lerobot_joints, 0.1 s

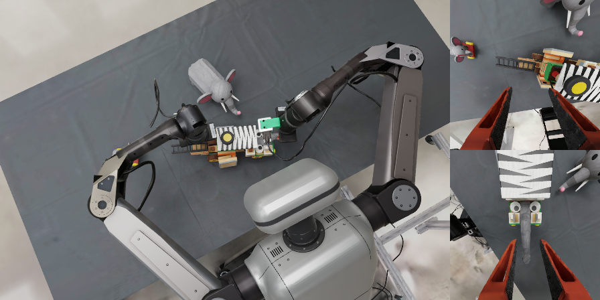R joints 48 138 -38 -1 -81 35, 312 -150 228, 8 16 -98, 91 -42 1, 36. L joints -49 158 -70 -4 88 -73, 407 91 240, 3 -2 -100, -27 -96 1, 57. Camera 151 139 1281, 18 -10 -98, -49 -87 0
{"right_j1.pos": 48.0, "right_j2.pos": 138.1, "right_j3.pos": -38.5, "right_j4.pos": -1.2, "right_j5.pos": -80.8, "right_j6.pos": 34.8, "right_grip.pos": 36, "left_j1.pos": -48.8, "left_j2.pos": 158.3, "left_j3.pos": -69.8, "left_j4.pos": -4.5, "left_j5.pos": 88.3, "left_j6.pos": -73.0, "left_grip.pos": 57}

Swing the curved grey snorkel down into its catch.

{"right_j1.pos": 47.4, "right_j2.pos": 138.4, "right_j3.pos": -38.7, "right_j4.pos": -1.9, "right_j5.pos": -80.7, "right_j6.pos": 34.9, "right_grip.pos": 37, "left_j1.pos": -48.5, "left_j2.pos": 157.6, "left_j3.pos": -69.4, "left_j4.pos": -4.7, "left_j5.pos": 87.9, "left_j6.pos": -73.6, "left_grip.pos": 59}
